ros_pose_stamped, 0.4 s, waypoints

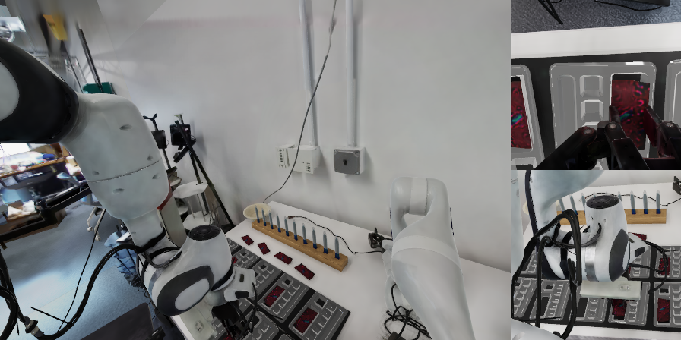R 380 -1 39, 0 0 -100, -14 99 0, 27. Camera 290 -402 644, 50 80 -34, 81 -57 -16
pose: {position: {x: 0.3801, y: -0.0006, z: 0.0388}, orientation: {x: 0.071, y: -0.998, z: -0.001, w: 0.002}}
gripper: {position: 0.0275}

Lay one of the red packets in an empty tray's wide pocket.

pose: {position: {x: 0.3817, y: -0.0002, z: 0.0383}, orientation: {x: 0.067, y: -0.998, z: 0.000, w: 0.002}}
gripper: {position: 0.0000}
